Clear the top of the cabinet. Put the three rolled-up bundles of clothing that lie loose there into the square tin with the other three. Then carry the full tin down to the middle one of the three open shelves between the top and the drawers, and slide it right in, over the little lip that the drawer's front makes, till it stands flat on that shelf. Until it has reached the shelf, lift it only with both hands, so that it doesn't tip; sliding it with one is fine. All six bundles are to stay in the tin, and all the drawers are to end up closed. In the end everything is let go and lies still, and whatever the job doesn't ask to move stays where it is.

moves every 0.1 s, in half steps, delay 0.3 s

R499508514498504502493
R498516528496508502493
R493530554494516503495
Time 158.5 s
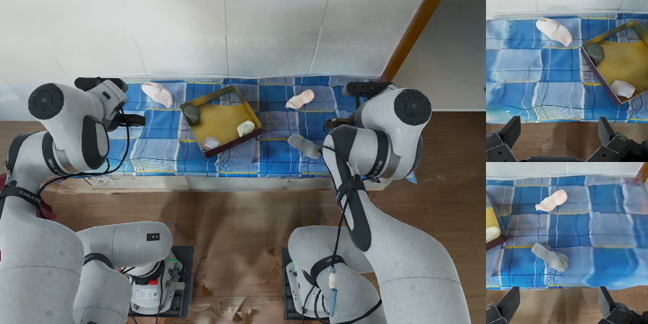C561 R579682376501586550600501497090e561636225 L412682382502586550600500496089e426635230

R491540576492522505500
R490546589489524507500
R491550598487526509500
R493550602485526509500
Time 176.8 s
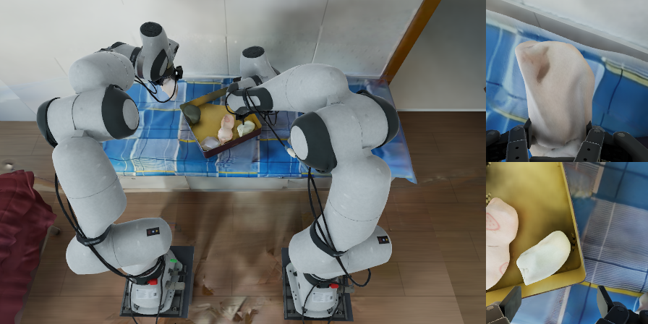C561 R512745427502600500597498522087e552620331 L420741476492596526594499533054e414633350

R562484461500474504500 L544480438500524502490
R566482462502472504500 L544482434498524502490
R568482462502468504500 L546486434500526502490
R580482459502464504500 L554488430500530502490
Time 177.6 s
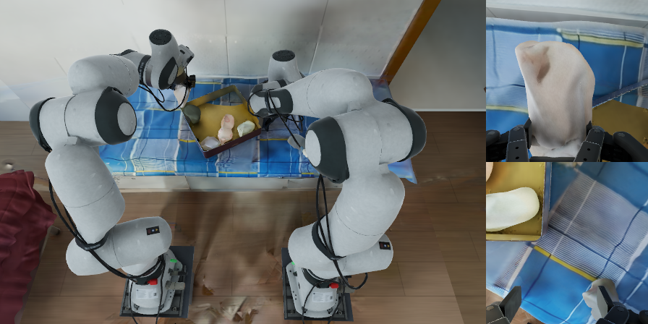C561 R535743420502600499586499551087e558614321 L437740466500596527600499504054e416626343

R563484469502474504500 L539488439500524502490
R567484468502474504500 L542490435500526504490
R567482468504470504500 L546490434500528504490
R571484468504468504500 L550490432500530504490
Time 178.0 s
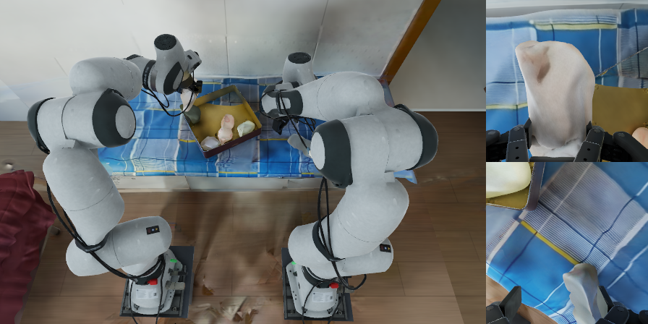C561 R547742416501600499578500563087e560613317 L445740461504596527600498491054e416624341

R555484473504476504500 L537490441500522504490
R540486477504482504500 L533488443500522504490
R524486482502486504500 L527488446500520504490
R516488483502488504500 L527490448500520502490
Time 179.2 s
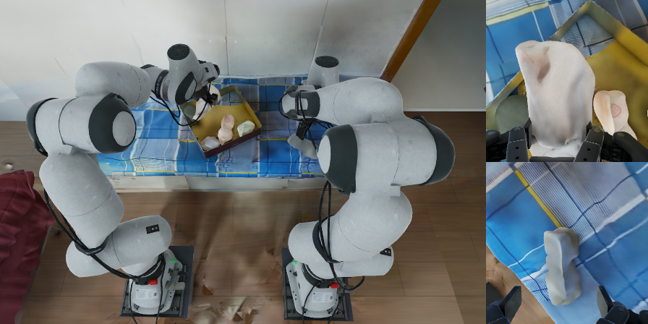C561 R564741411501600499562500579087e563610311 L462741449512596524592498461054e419621336

R501490494 L501488468
R500492496 L494488471
R498496498 L492488471
R496500500 L492488473
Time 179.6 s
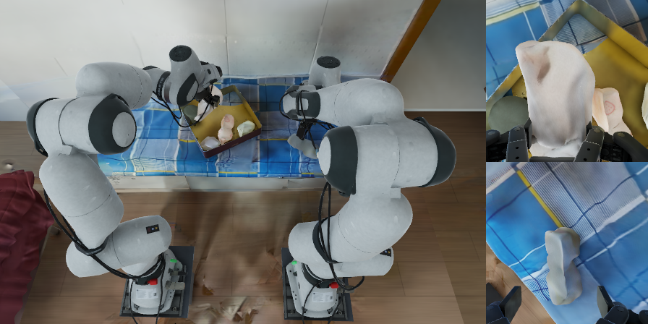C561 R564740410500600500561500579087e562610310 L465742448513596524591498458054e419620336

R496502500 L494488475
R498502502 L496490482
L497494490
L498500496
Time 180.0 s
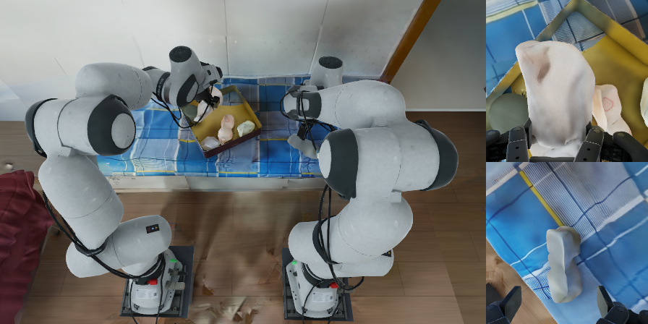C561 R564739410499600500561500579087e562610308 L464741446512596524591499458054e419620335

hold
L502504504
L501504506
L503502506
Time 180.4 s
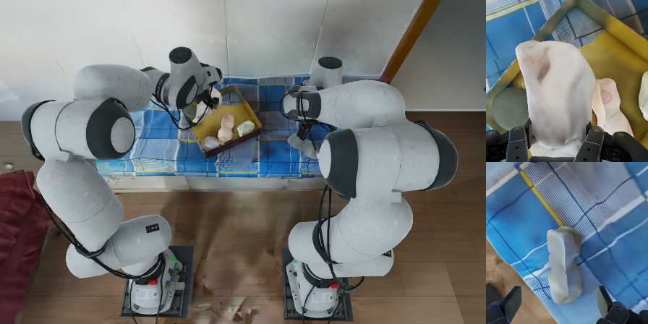C561 R564739410499600500561500579087e562610308 L464740444511596524590500457054e420618332

L503502506
L503502506
L503502506
L503502506
L503502506
L503502506
L504502504
L502500504
L502500502
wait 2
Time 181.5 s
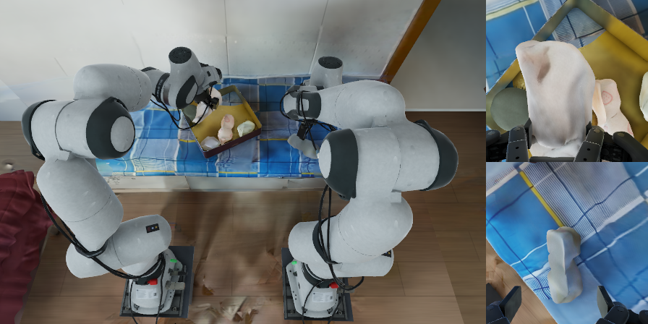C561 R564739410499600501561500579087e562610308 L464740444511596524591500458054e420618332

hold
hold
hold
hold
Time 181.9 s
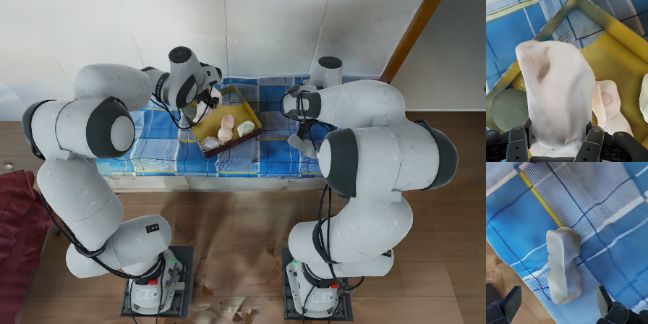C561 R564739410499600500561500579087e562610308 L464740444512596524591500458054e420618333

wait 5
R500510498 L500508498
R500520498 L504518500
R500546498498504500500 L506542501
R500570500 L508564503
R500590500 L505582507
R502602498 L505594508
R504600498 L503592510
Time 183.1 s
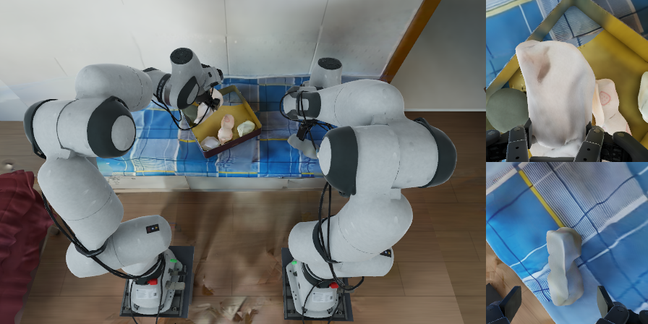C561 R564742410499600500561501579087e563611311 L465742444511597523590499457054e420619334

R506594499 L503584510
R508578499 L503568510
R510564499 L503554512
R510546499 L501538514
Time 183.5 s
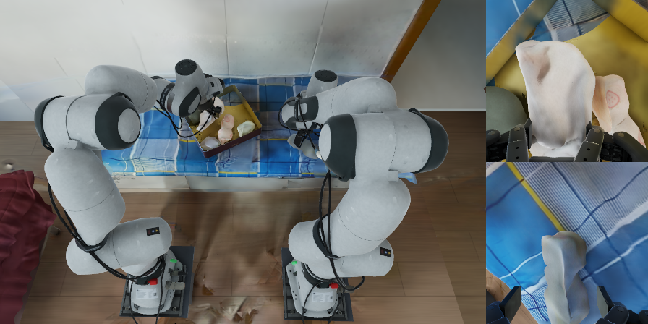C561 R563756410497600499562503578087e564614319 L465755443511597522590499457054e420624341

R508532499 L501528514
R508516499503502494500 L501516512
R506508501503502494500 L501508510
R506502501503500494460 L499506508504500500522
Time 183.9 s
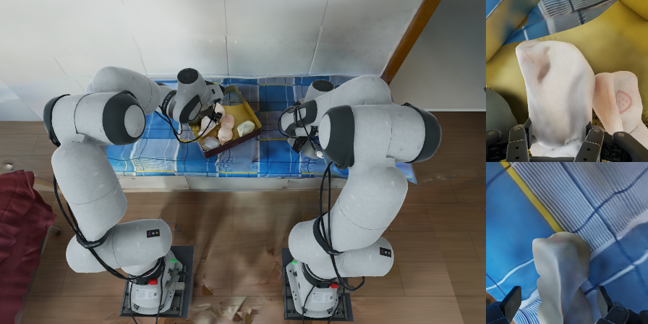C561 R563765410497600499562503578087e566617326 L466763443511597522590499457054e420628345

R506500501502500496460 L499504508504500500522
R506502499502500496460 L499504508504500500522
R506502499502500496460 L499506508504500500515
R504502498502500496460 L499496506504500498507
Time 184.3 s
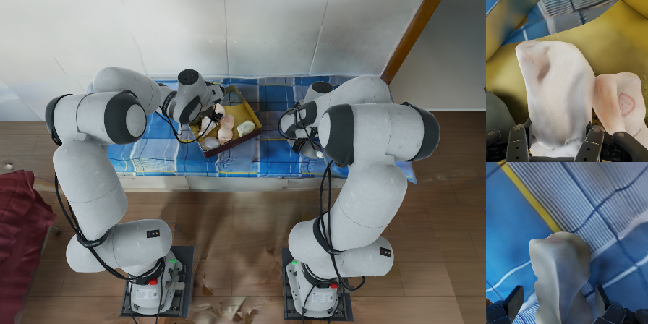C561 R563766410497600499563503578078e566618327 L466764443511597522590499457057e420628346

R503502494500500496460 L502486502
R503496494500500498460 L500456500
R503488494500500500460 L498428498
R503460494 L493400493498498500500
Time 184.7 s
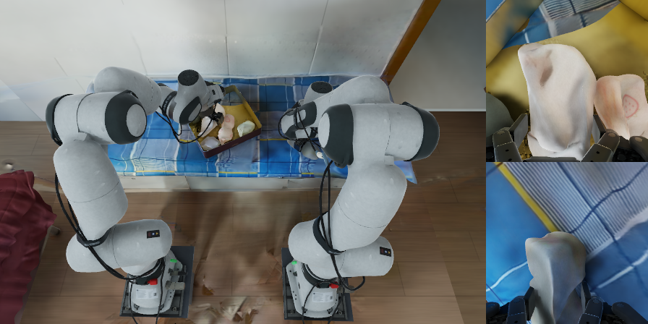C561 R564766411499600500563501578053e566618327 L466764444511597524590500457076e420628346

R503432494 L481384482494494501500
R499404494 L464400471488488503460
R497384492 L453422464484482503460
R491384489 L451448460484482503460
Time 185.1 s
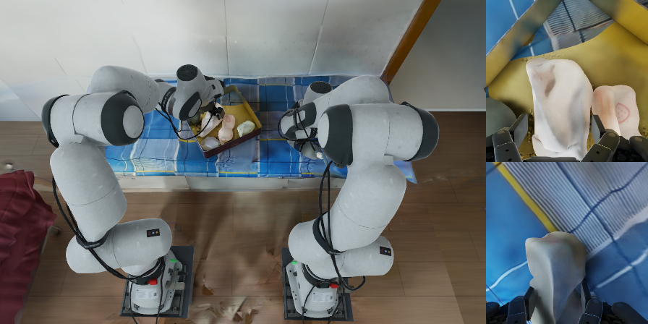C561 R564765411500600500563500578053e566617326 L467756447512596526591499459076e420626343

R470394501496502504490 L448468455480476500460
R449406514496504504490 L442478451478470498467
R442426517495504506490 L450484453480470498477
R429444528495508506490 L450484457480470498486
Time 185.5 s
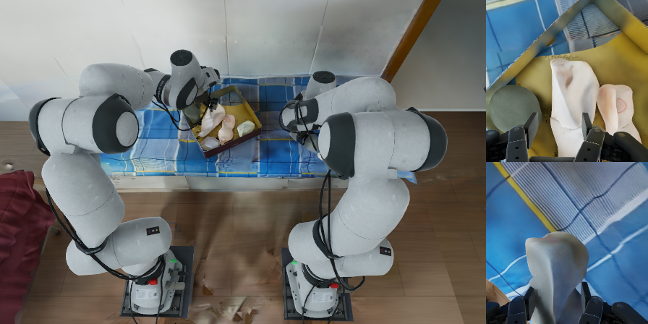C561 R565753412501600502564498577053e564613319 L461745446509597522595499468050e420621336

R420458537495510506490 L452482458480470498495
R414466545493512505490 L450480457480468498500
R431478536493508505490 L463480465484476499500
R430482540493508505490 L463480465484476499500
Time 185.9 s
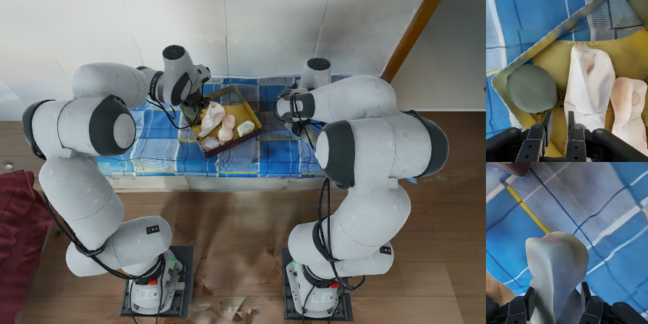C561 R558743416502600503566497575053e562612315 L453744442507599516598496482022e419619334

R430484546493510505490 L461480462484474499500
R421482553492512503490 L455480460482472498500
R436484543492508503490 L465480465484478499500
R432488544492508501490 L465480465484476497500
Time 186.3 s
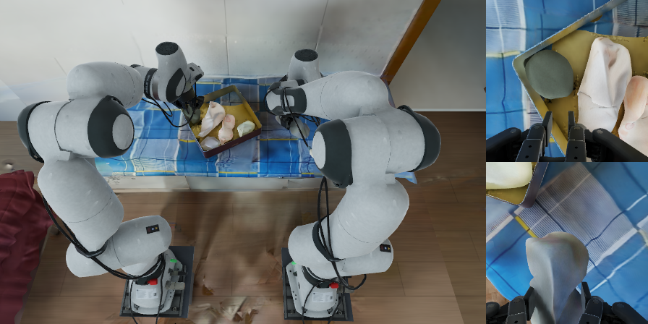C561 R548740422501600503569497572053e560613317 L447743440505599510600496495022e419618332

R432490548494510501490 L465478465484474497500
R423490553494510501490 L459478462482470496500
R438492543494508501490 L469480467484478497500
R434496544492508501490 L469480467484478497500
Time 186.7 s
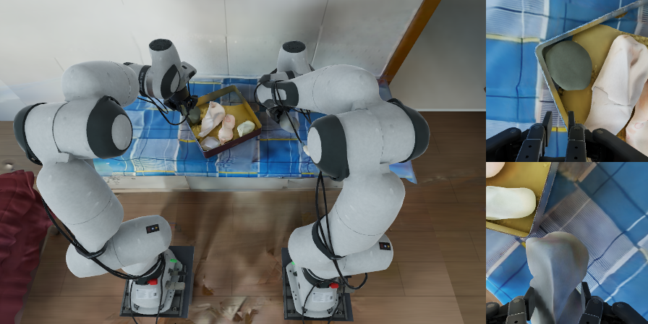C561 R539738428500600503573498569053e559615323 L441742437503600505600496508022e418617331

R432498548492508501490 L467480465484474495500
R423500555492510501490 L463478463482470494500
R438500545494508501490 L471478467484478495500
R434502546494508501490 L473478467484478495500
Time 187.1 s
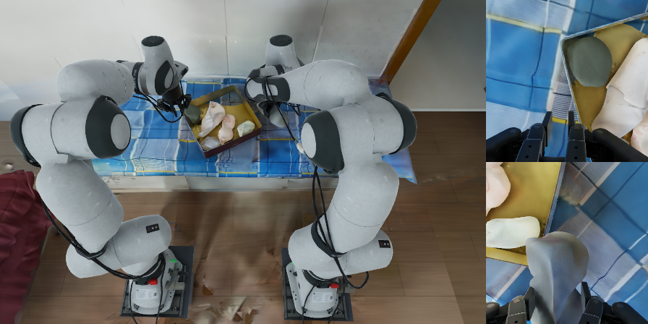C561 R530737435500600503576498565053e557618328 L434741435503600500598497520022e417617330

R432502548494508501490 L475478468484478495500
R423500553492510501490 L471478465484474495500
R438500543492508501490 L479480470486480495500
R436502547492508501490 L486482473488484495500
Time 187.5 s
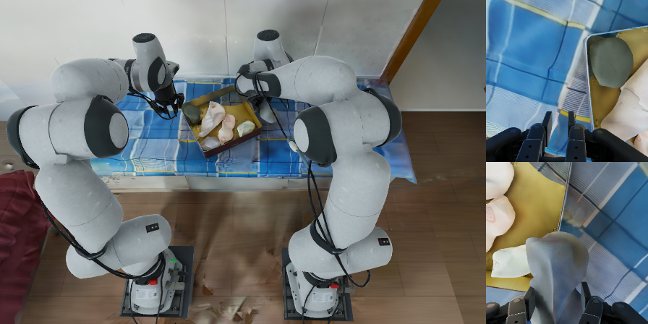C561 R520738441500600503579498561053e554623335 L428739432503600494595499532022e416617330

R433504550494508499490 L492482473491488493500
R425502556494510499490 L496484474491488493500
R440502543494508499490 L500484476493492493500
R442502541492508501490 L502484478493494493500
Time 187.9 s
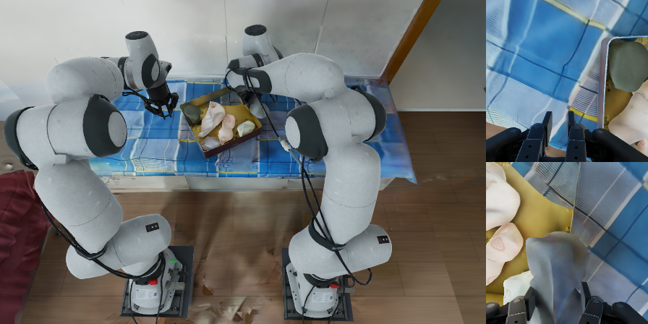C561 R511739448500600503582499558053e550629341 L423738430504599490591500541022e415617330

R452502540492508501490 L508484481495496493500
R456500538494506499490 L510486481495498493500
R461500535494506499490 L510486481495498493500
R465500527494504499490 L510486481495500493500
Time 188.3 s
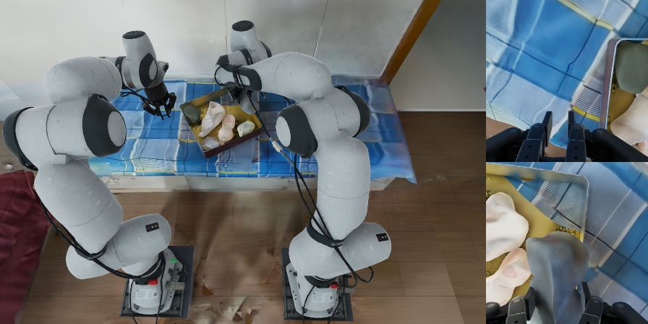C561 R501739454500600503584499554053e546635347 L422738429505599489589501545022e415617330

R472500522494504499490 L507486485
R479498516494504499490 L505490490
R483498515494502499490 L503494494
R485498511494502501490
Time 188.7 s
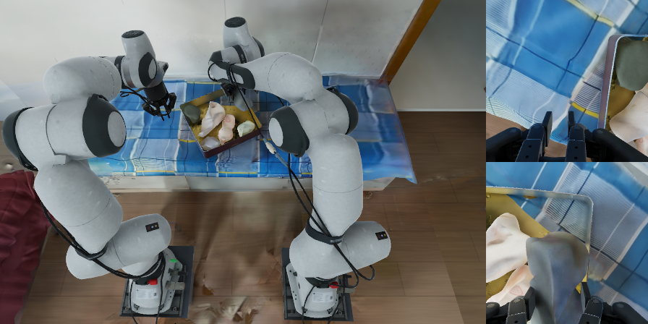C561 R495740459500600503586499552053e543641351 L423737428506599487589500546022e415617330

R485498511494502501490
R485498509492502501490 L500504498
R490498505492502499490 L500504498
R492498501492502499490 L500504498
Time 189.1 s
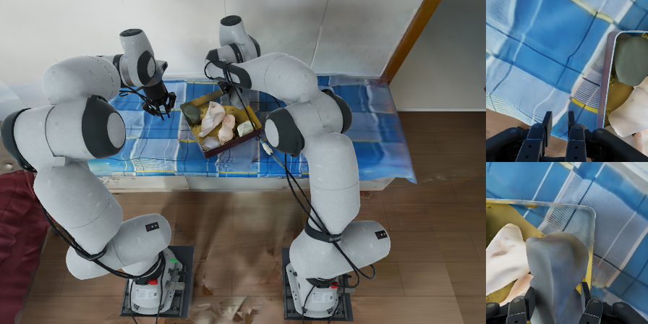C561 R492740461500600503586499550053e541645353 L423736427507599486589500546022e415616329

R496498500494500499490 L500504498
R500496496494500499490 L500504498
R503496494494500499490
R503496494494500499490
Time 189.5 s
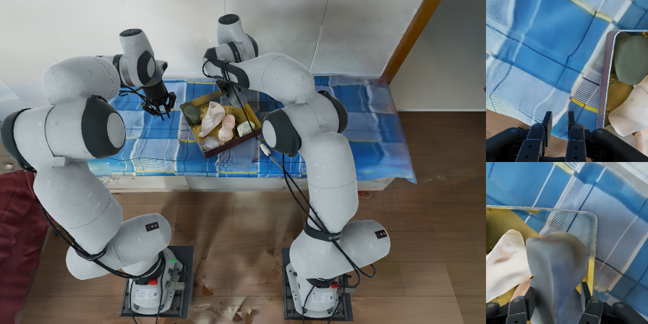C561 R491740463500600503587499550053e540647354 L423736427507599486589499545022e415616329

R502496496
hold
hold
R496502498
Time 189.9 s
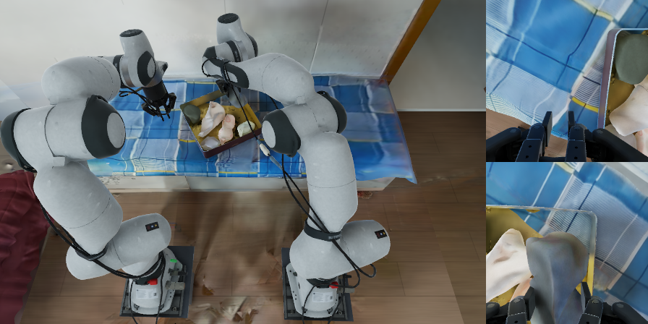C561 R491740463501600501587499549053e540648355 L423736427507599486589500545022e415616329

R496502498
R496500498
R496498498
R496498498
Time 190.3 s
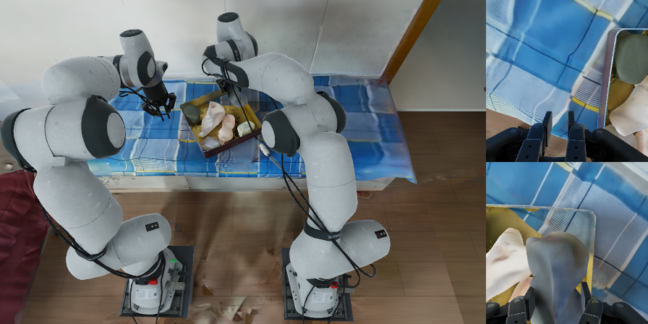C561 R491740463501600501587499549053e540649355 L423736427507599486589500545022e415616329

R496498498
R498498496
R498500496
hold
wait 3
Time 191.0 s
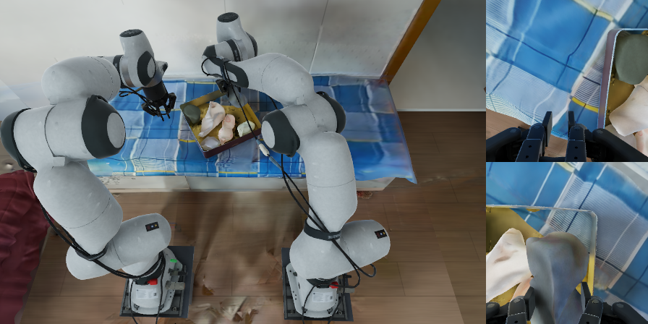C561 R490740463500600500587499549053e539649355 L423736427507599486589499545022e415616329

R500508500
R500518500500496502490
R498544502
R498568504500494502490
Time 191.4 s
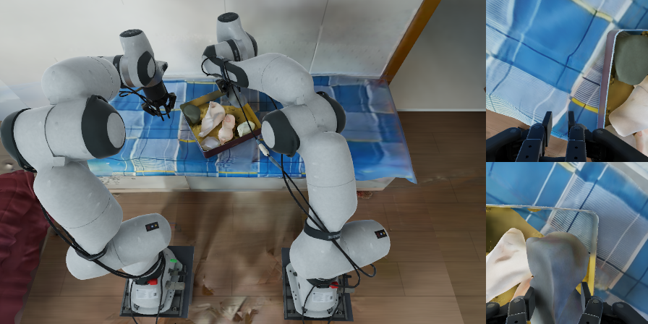C561 R490740462500600500587500550053e539649355 L423736427507599486589499545022e415616329

R497588506
R497598510
R499594512
R501584512
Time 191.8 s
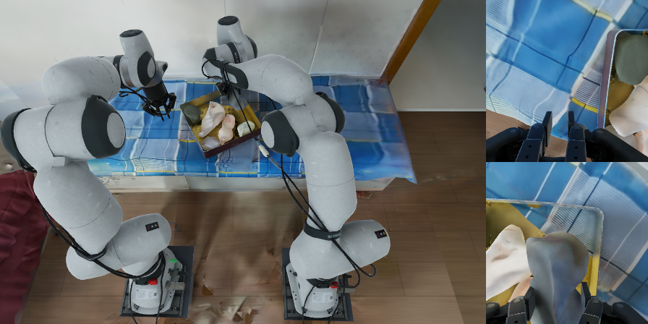C561 R490745461500600498586501552053e539651356 L423736427507599486589499545022e415616329

R503570514
R505558514506500499490
R505542514506500499490
R507532515506500499490
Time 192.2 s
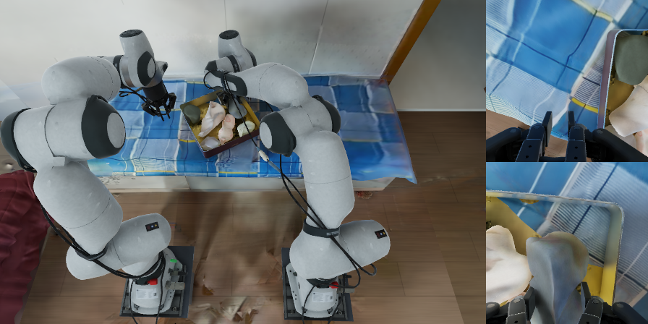C561 R489758461499600497585502552053e539656358 L423736427507599486589499545022e415616329

R505518514506500499490
R505510516508500499490
R505508516508500499514
R505508514506500499514
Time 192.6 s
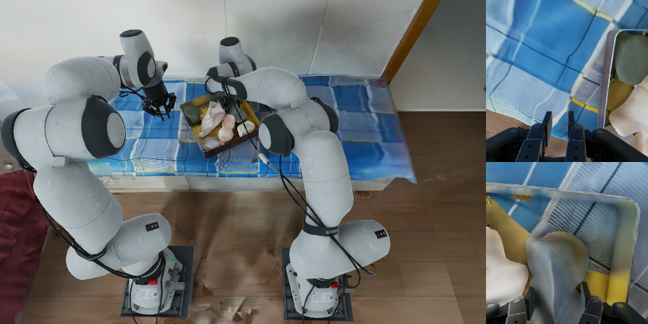C561 R489764461499600497585503552053e538659359 L423736427507599486589499545022e415616329

R507508513506500499514
R507508513506500499506
R505498510506500497500
R507488507
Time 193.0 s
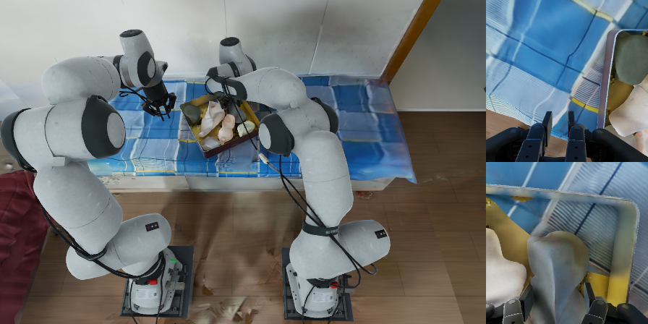C561 R489764461499600497585503552064e538659359 L423736427507599486589499545022e415616329

R508458505
R508430503
R506430501
R507412491498496496500
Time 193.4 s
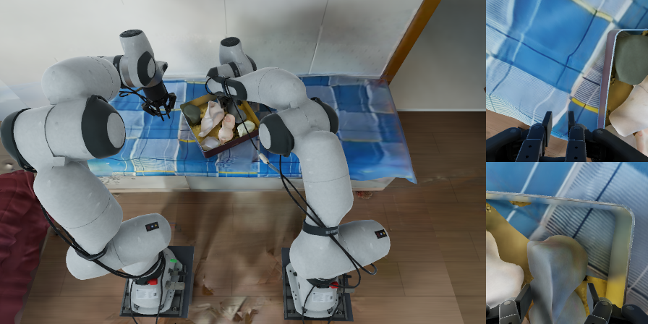C561 R489764462498600499585502552066e538658359 L423736427507599486589499545022e415616329

R510404481496492496500
R508416477496492496500
R507430461495480493460
R507446444495468493460
